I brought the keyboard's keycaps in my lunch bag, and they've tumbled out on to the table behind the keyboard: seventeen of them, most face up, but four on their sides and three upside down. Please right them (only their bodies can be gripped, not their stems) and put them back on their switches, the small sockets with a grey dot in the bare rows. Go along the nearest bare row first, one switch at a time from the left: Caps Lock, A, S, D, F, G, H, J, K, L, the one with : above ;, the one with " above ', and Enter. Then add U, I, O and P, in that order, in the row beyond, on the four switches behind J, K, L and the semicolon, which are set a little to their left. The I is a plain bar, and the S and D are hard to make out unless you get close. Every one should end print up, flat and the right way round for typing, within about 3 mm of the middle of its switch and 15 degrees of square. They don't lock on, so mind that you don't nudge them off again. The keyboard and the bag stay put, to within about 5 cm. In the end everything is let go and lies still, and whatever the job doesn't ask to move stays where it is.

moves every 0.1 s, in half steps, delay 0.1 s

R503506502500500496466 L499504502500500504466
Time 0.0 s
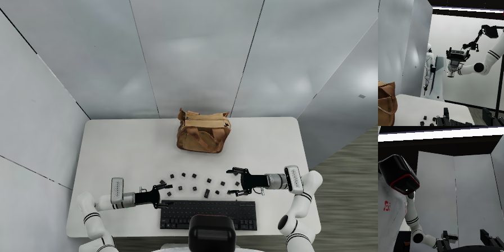C564 R531720304405469494494497600062e584733267 L480756301599500511511488401062e423734252

R507514504500500488466 L498506503499500509466
R519538511501500470478 L490518508502500524477
R530556515500500456495e562474504 L486528513504500537494
R539566520501500447500e571468502 L482534515504502544500
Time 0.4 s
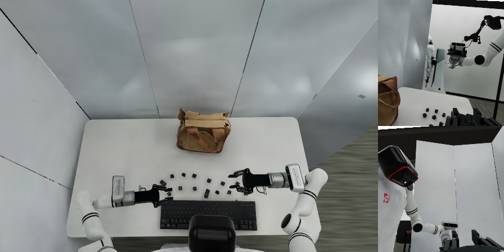C564 R533726306402483493493498600030e588731268 L479759302599512511512489401029e422734251

R547570527500502444500 L480538514502502548500e472488484
R544572524501502443500 L479536516502502548500e473484491
R542570522503502444500 L477536516502502548500
R542572522500502444500e540470503 L478536517502504548500
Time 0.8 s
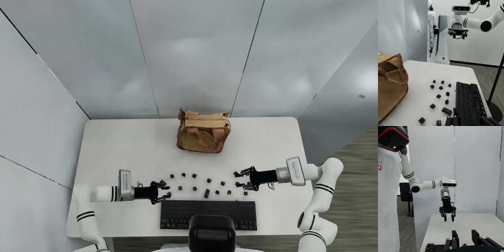C564 R541740310403523493493500600030e599725269 L476766305590543510513495401028e418732248

R541570524500502444500e537468503 L478534517504506549500
R547568527503504444500 L480534518504506549500
R546570525503502444500 L480534518502506548500
R542568522502502445500 L478532517501508547500
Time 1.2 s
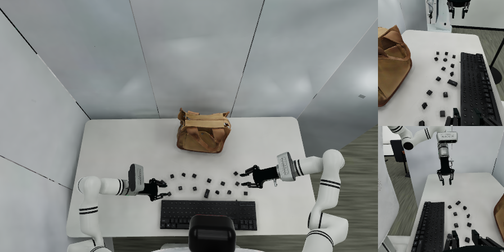C564 R550756314420560494495503600030e604720270 L471773309570571508511500401028e416729252

R542568522502502445500 L477532519501508547500
R541568524503502444500e504484514 L480532518502508548500
R541566524505502445500e497486517 L480530518500510548500
R545564526506504446500 L480528518498510547500
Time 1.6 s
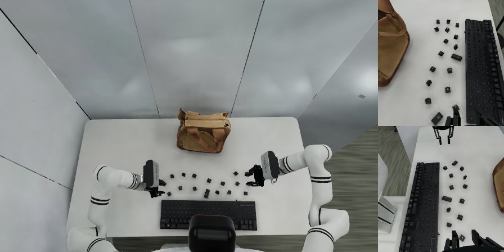C564 R559771318451587496498504600030e604717273 L467780312542590505507502400028e417725262

R541566524504504446500 L479528520500510548500
R535562523504502449500 L481528517499510546500
R533558524503500451500 L486526515496510542500
R519538516503500467500 L491518511498506527500
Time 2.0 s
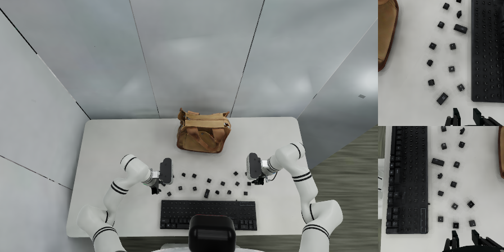C564 R569784323488599499502501600029e599717277 L462787315510599501500501400028e423722274

R506520510503500483500 L498508508501504514500
R502510504501500494500 L496504502499502506500
hold
hold
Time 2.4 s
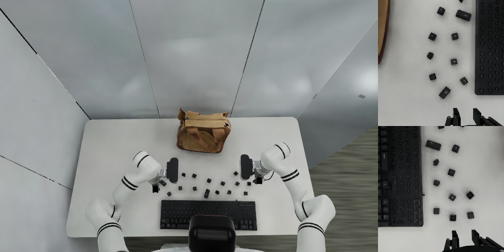C564 R571788324500600500502500600029e595717279 L461788317500600501498501400028e428720279

hold
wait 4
R497498498500490500500 L503498499500510500500
R495496497501480503500 L502496501500518500500
R482492492507446509500 L500494504502550501500
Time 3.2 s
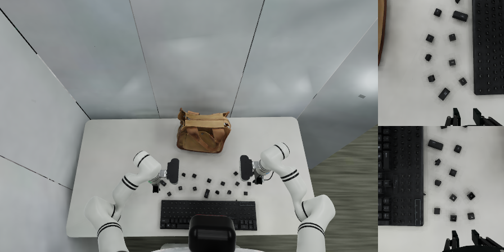C564 R570788324499600500497500600029e596717279 L462788316501600500493500400028e428720279

R477492489511418513500 L499492509502580501500
R473496482513408514500 L498494511502592501500
R474498485516404512500 L497498512502594501500
R473502482522402510500 L497500512502594501500
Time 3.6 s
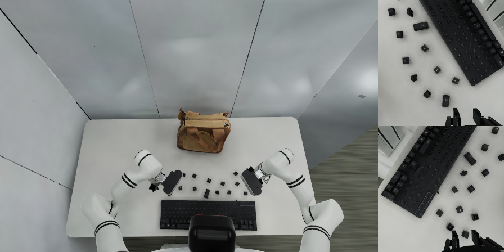C564 R564787322488599505440489579029e601717275 L463787317501600500437500422028e426716282

R472500484523404511500 L500498512500596500500
R473512482527406509500 L498498511500596500500
R471522483530404508500 L497498512502596501500
R470538480531406507500 L497500512502596501500
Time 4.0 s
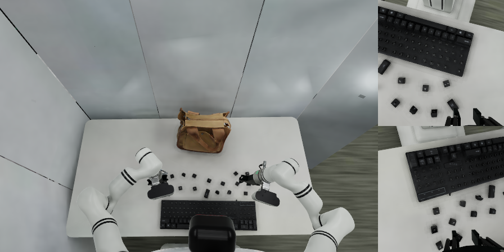C564 R557789318476596510404474514029e608718268 L463787319501600500401501485028e424710284

R470546485536408505500 L500502512502596501500
R469550482541408505500e510526448 L500514512502596501500
R469550482544410505500e506524450 L500526512500596500500
R469550482542418504500 L498534511500594500500
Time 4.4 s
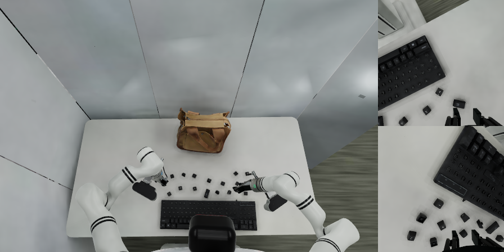C564 R550798315463592516423479440029e611721259 L463790321500600500418500557028e424707286

R471546483543422502500 L500536512500594500500
R478530490530448501500 L501538510500596500500
R488516493513476501500 L507538509501596498500
R493504500506490501500 L505538507501596498500
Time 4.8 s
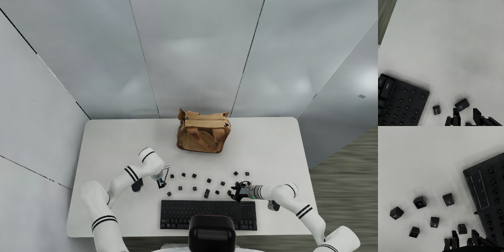C564 R545806312455587519460498409029e612724253 L463797323500600500477500597028e425707287

L505538507500596500500
L505538507500592500500
L507536509500588500500
L504524505500556500500
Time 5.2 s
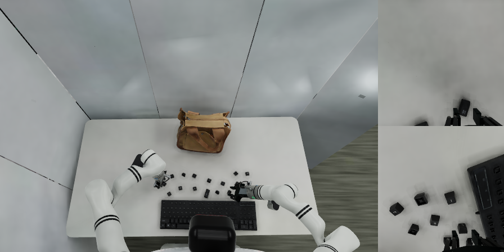C564 R545806312454587519462500407029e612724253 L463805324500600500548500588028e428708288

L505512503501528498500
L502506501501512498500
hold
hold
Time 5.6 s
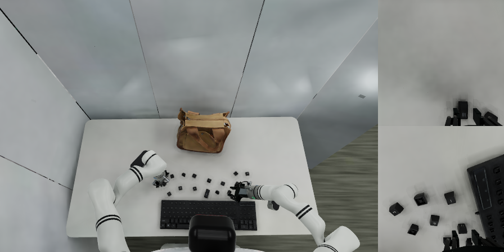C564 R545806312454587519462500407029e612724253 L464808325500600500564500576028e429708288

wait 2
R500506500 L500504500
R497514501 L500508500
R496518500 L500512500
R494516499 L500512500
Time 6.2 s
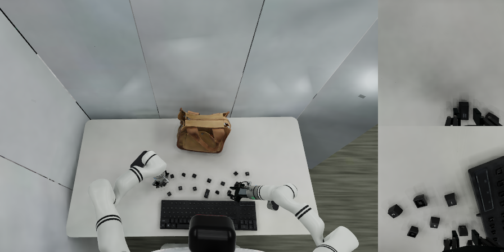C564 R544808312454587519462500408029e611725253 L464809325500600500564500577028e429709288

R496512500 L500510500
R497510501 L500508500
R499508502500500500480 L500504500500500500478
R497504501500500500480 L500502500500500500477
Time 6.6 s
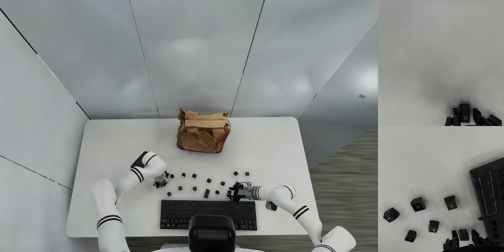C564 R544811312454587519462499408026e610726253 L464810325500600500564500577024e430710288

R497500501500500500488 L500502500500500500487
R499500502500500500494 L500502500500500500492
R500500500500500500494 L500500500500500500492
R500500500500500500494 L500500500500500500492
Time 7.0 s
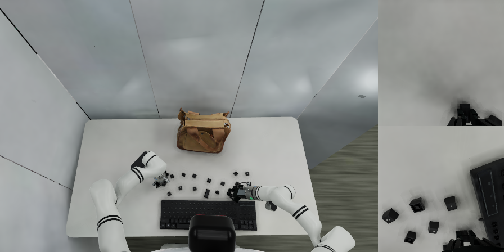C564 R544811312453587519462499408016e610726253 L464811325500600500564500577015e430709288

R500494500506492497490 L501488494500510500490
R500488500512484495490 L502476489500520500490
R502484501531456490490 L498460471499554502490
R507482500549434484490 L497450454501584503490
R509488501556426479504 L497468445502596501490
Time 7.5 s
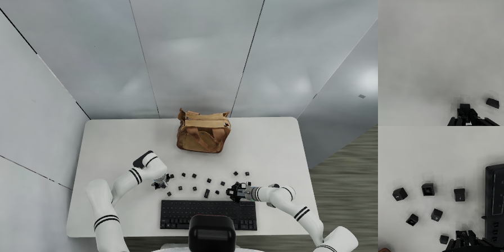C564 R543808312453585522486518403010e612724252 L466805320501600500585500553015e426707288

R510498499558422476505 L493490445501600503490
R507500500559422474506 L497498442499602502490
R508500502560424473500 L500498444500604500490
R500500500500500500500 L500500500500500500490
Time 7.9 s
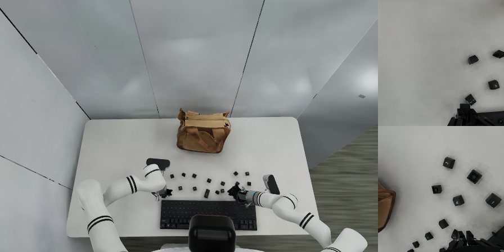C564 R543807312452582531546553429008e616720250 L466802308500600500598500479015e421703287

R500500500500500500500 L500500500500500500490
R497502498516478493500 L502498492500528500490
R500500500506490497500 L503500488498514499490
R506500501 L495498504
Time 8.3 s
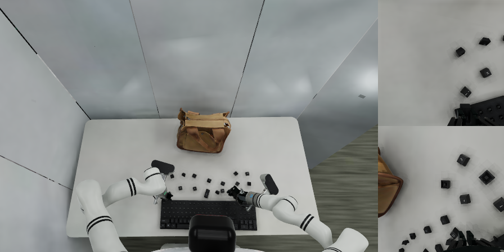C564 R543808312452581532552556435008e617720250 L467802306500600499595499469015e420703286

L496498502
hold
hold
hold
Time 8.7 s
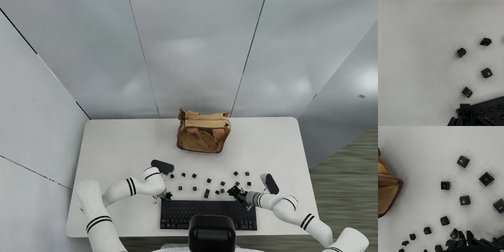C564 R543808312452582532552556435008e617719250 L466802306500600499595500469015e420703286

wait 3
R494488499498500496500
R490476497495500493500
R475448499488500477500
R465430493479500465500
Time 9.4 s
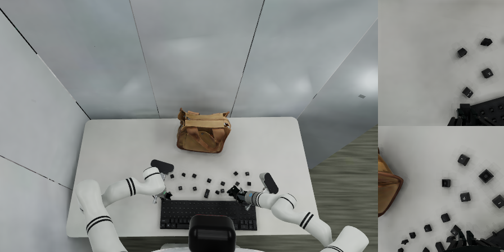C564 R543804310457586528554549432008e615718255 L466802306500600500595500469015e420703286

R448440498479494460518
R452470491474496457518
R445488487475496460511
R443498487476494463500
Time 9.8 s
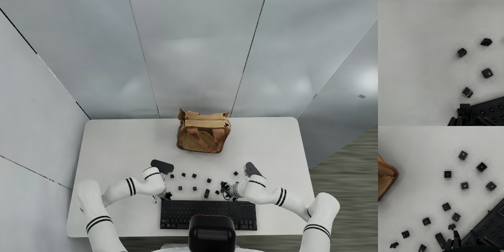C564 R535796309484598511564519425025e598715279 L466802306500600500595500469015e420703286

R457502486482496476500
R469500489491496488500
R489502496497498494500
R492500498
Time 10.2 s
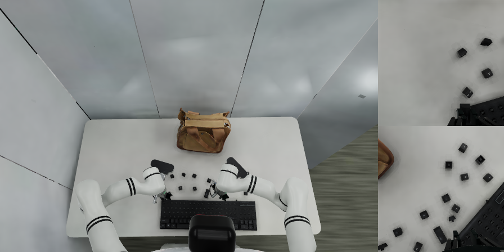C564 R529796307500600500567500425025e578712289 L466802306500600500595500469015e420703286

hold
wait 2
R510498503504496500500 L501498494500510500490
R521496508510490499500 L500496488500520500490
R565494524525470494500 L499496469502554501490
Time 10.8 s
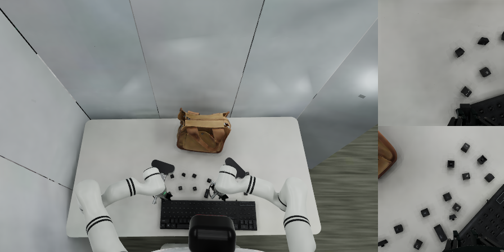C564 R529796307501600503569501428025e580711288 L467802305501600500593499464015e420702286

R598492539538454490500 L498494455502584501490
R623506547545450482500 L500496444502598501490
R627518549547448479500 L496500447502602501490
R621540543545450475500 L496506447501600503490
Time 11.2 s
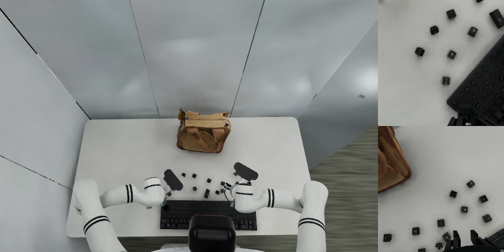C564 R548796315505595531590509458025e596710284 L467801296500600500555500416015e418700286

R617558541544454472500 L498510452502594501490
R575548523527468481500 L500510468502564501490
R541530510513484489500 L498508483502532501490e498518492
R511510509506494497500e508514479 L500506496502514501490e496518491
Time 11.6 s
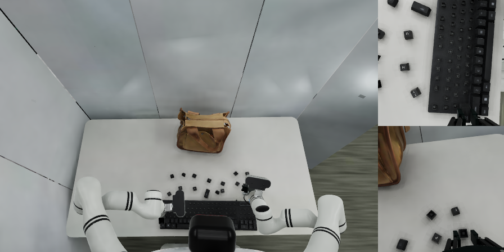C564 R568805322507583555599501487025e609712273 L466803287500600501502501400015e418698287

R504506498e505510487 L501504494
R496500500
hold
hold
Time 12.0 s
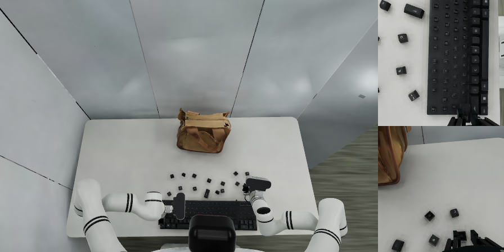C564 R569806322507582557599500488025e609713271 L467803287500600501498501400015e418700286

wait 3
R500506500 L502504501
R499514502 L503508502498502499490
R499518502 L503512499
R497516505 L502512497e498522487
R496512507 L501512494e496526484
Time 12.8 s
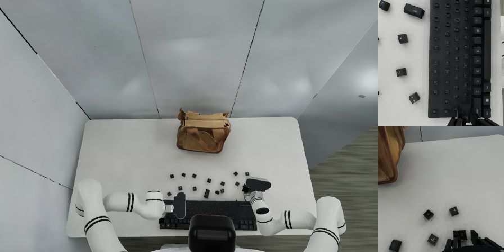C564 R569809322507582557599500487025e608713273 L467805287500600501497501400014e418701286

R497510505 L499510495
R497506501500498500484e492488518 L499504497500500500504
R499502502500498500484e495490513
R500498504501498498490
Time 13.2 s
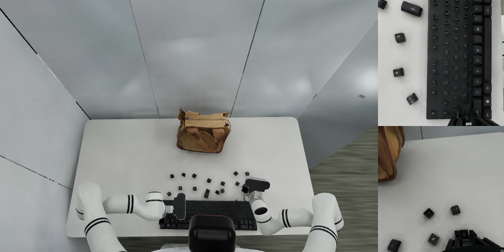C564 R569811322507582556599500488018e606712275 L467806287500600501497501400015e418704284

R502498504501498498494
R501498503500498500494
R501498503500500500494
hold
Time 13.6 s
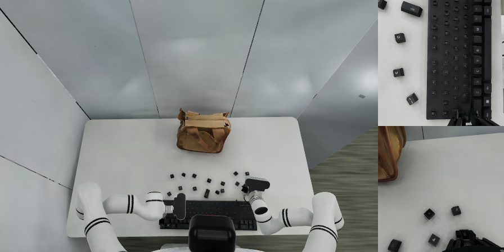C564 R569811323506582557599500488016e606712276 L467806287500600501497501400015e418704284

hold
hold
hold
R500494500 L500500500500500500514
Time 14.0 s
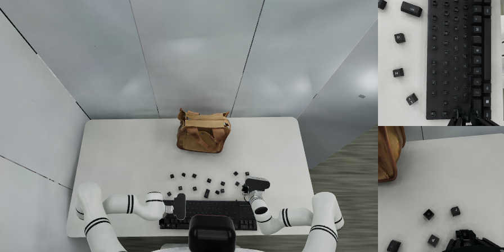C564 R569811323507582557599500488016e607712275 L467806287500600501497501400015e418704284

R500488500499500502490 L500500500500500500505
R506482494492516521490e541488469 L500494500
R509478489484532539490e564476450 L500490500
R525492473471552553490 L505482515500490500500e498500499
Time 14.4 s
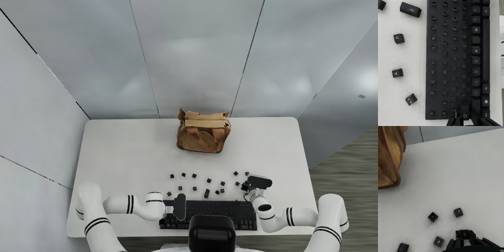C564 R567808323501585553598511481016e611709273 L467806286500600501497501400020e418704284

R524500470463564564490 L509478528503482499500e502498501
R525500473458570564490 L525488561505460496509
R523498476453572561490 L539496588506444494509
R516494481449570556490 L550498605510436492506
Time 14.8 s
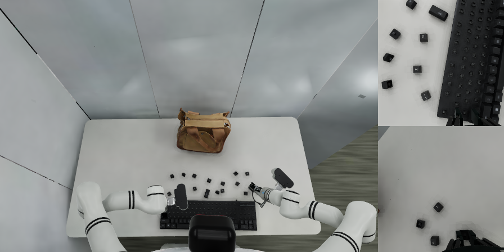C564 R571809315481593531568535435016e621699267 L470803295501600503519503402024e420705285

R515490490444578556490 L554498601508434491500
R512492491433588556490e504550470 L552500605506434490500
R503496474423592560490e487574479 L555498604505434487500
R478496462442562547490e480558495 L554510599505438487500
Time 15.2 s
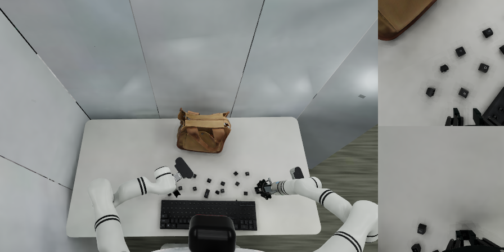C564 R577809314463592511520519404016e622697267 L480803318504599510564505424028e429708289

R478502471468526523490 L553520596505442487500
R489502491489508507490 L537522563503460490500
R496500500 L526518534502480492500
R497500498 L512510512500492496500
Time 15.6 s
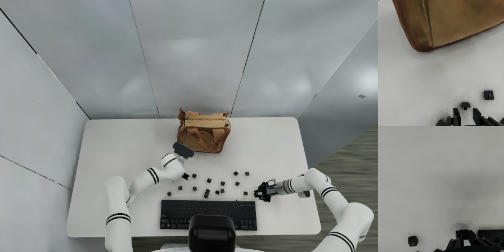C564 R575809309450587501498500400016e619704267 L487807334507599515587501451028e440711291

L506502506
L502498504
hold
hold
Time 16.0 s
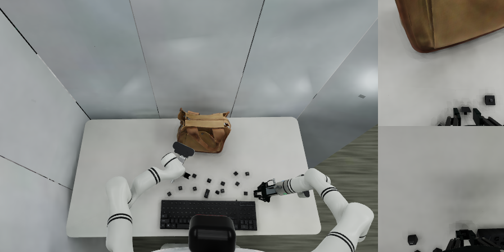C564 R574809309450587501498500400016e619704267 L488807335508598515588500453028e441712291

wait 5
R498502499 L502506501
R497506498 L503512502
R497508498 L505516499
R497510498 L504518498
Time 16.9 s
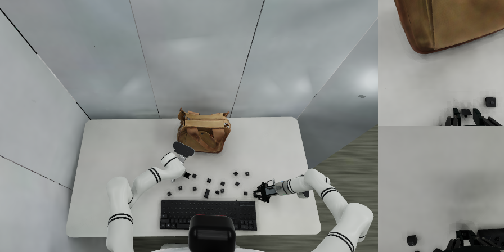C564 R574809309450587501498500400016e619705267 L489809335508598515588500453028e442712291

R499508497 L501516498
R499506497 L501512498
R501504498498500499514 L501508498499500502482
R501504498498500499513 L499504497499500502482
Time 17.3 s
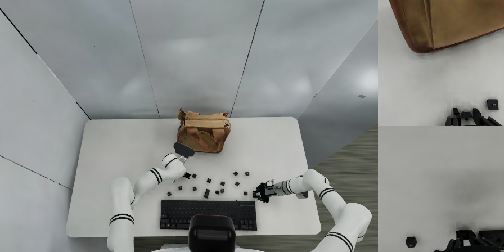C564 R573810309450587501498500400017e618705267 L489811336508598515588500453025e443713290

R501502498500500500510 L501502498500500500488
L499502497500500500494
L499502497500500500494
L498502499500500500494
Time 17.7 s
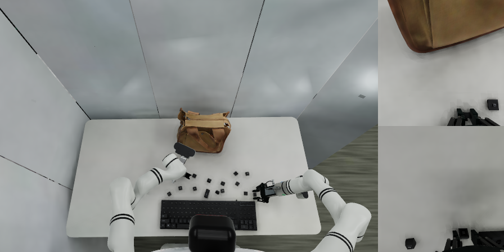C564 R573811309450587501498500400027e618706267 L489811335508598515588500453016e444713290

L498502499500500500504
R492492502501494498500 L498496499
R483484502502488497500 L497490498500498500500
R453474505509470489500 L482484487497472501500
R431472506513454482500 L466482478493448500500
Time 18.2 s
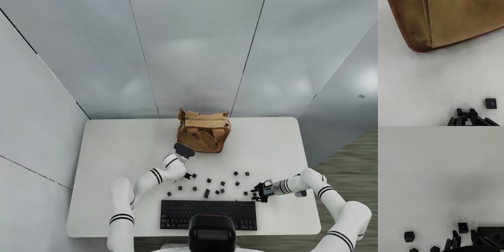C564 R570809308452588498505501400027e617704270 L489810334508599515590499457016e443713290

R411478513515444483500 L449490468492424502500
R411492513513442482500 L440496460492406502500
R401498507509440484500 L437500454494404503500
R397496505506436485500e397512565 L436500455497402505500
